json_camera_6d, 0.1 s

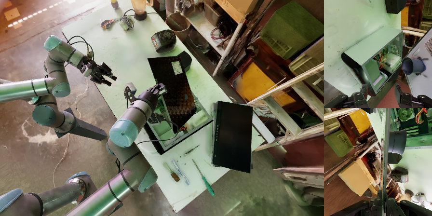R -9 -101 692, 35 -60 72, -80 20 56, 4. L -268 -143 870, 74 48 48, 67 -39 -63, 54. Camera 1158, 0 -28 -96
{"right": {"position": [-0.009, -0.101, 0.692], "rotation": [0.482, 0.775, 0.409, -0.803, 0.205, 0.559], "gripper": 0.004}, "left": {"position": [-0.268, -0.143, 0.870], "rotation": [0.117, -0.783, 0.610, 0.666, -0.393, -0.633], "gripper": 0.054}}

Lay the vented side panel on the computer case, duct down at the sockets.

{"right": {"position": [-0.011, -0.084, 0.713], "rotation": [0.696, 0.694, 0.182, -0.527, 0.322, 0.787], "gripper": 0.000}, "left": {"position": [-0.268, -0.143, 0.870], "rotation": [0.118, -0.784, 0.609, 0.665, -0.393, -0.635], "gripper": 0.054}}
